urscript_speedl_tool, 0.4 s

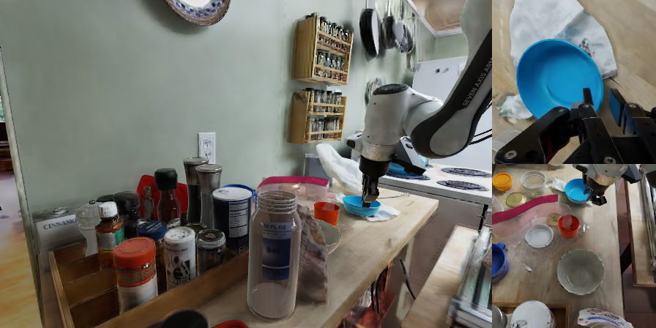R 376 250 696, 12 93 35, -28 37 -89, 23. Camera 315, 0 20 98, 100 -2 0

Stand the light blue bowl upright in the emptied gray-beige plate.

speedl(in_tool([0.000, 0.000, 0.032, 0.00, 0.00, 0.00]), a=5)
rq_move(185)
